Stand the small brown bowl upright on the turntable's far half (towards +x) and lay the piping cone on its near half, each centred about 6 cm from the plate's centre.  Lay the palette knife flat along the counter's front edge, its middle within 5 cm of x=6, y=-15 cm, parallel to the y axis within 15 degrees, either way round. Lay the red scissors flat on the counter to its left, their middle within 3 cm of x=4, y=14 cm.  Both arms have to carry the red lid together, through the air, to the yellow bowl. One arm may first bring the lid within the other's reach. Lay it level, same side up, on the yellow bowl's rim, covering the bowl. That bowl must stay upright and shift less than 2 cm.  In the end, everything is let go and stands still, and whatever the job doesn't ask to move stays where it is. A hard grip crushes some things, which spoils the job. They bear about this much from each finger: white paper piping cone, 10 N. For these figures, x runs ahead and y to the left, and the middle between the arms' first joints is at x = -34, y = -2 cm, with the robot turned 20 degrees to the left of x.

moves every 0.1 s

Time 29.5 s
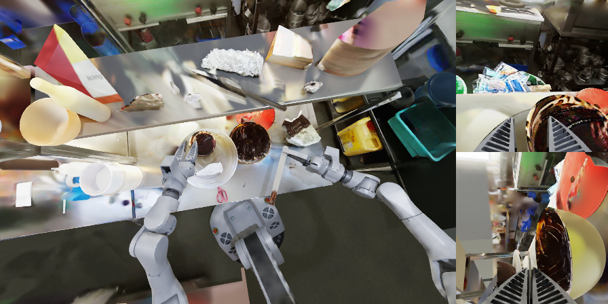C582 R564684278414525545522597487002e658626169 L457676286511555583598483499038e445642134

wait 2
L499491494505501498500
L499482488510501496500
L501478479513501493500
L507478473514501491500
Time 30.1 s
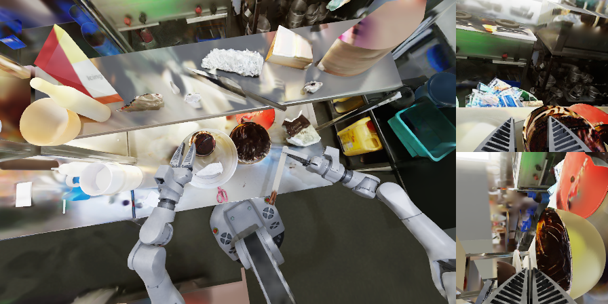C582 R564684278414525545522597487002e658626169 L457667281515541590597476494038e446645124

L517489471510502488500
L527499471505503485500
L522502479503502489500
L523501481503502489500
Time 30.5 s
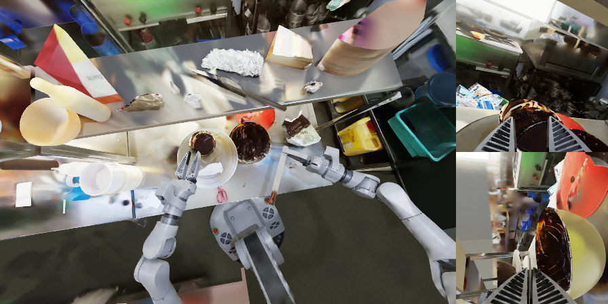C582 R564684278414525545522597487002e658626169 L465666272524530592592461489038e450651110

L528499478503503486500
L524500480502503488500
L524500480502503488500
L526498478503503486500
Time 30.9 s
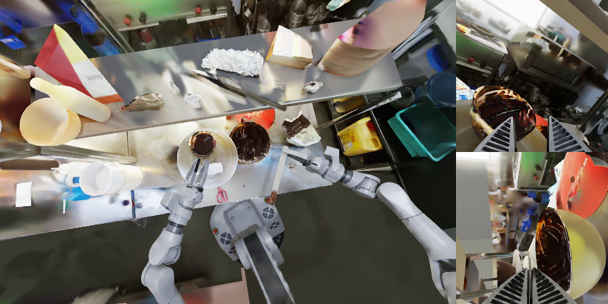C582 R564684278414525545522597487002e658626169 L475665264532522592583446484038e456654102

L523500481502502488500
L523502481501502488500
L527500478501503485500
L522501481501503488500
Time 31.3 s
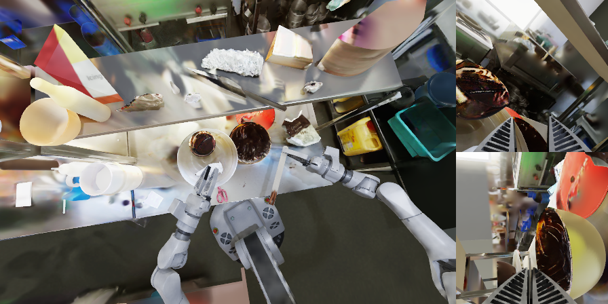C582 R564684278414525545522597487002e658626169 L485666256539514591571432480038e462657095

L523502482500503488500
L526502480499504486500
L522504484498504489500
L522506484497504488500
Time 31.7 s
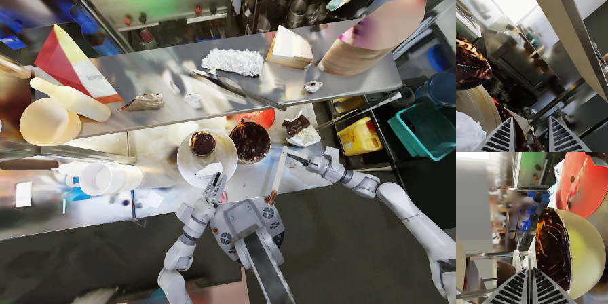C582 R564684278414525545522597487002e658626169 L495666249546508588558421477038e467658090

L527506482496505486500
L520507486497504489500
L520507487496505489500
L527509484494507486500
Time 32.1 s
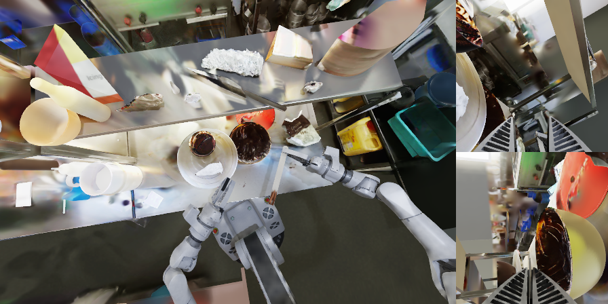C582 R564684278414525545522597487002e658626169 L505669243554504584541412478038e470659089

L519508489495505491500
L520509489494505491500
L527509486493508488500
L531513485491509486500
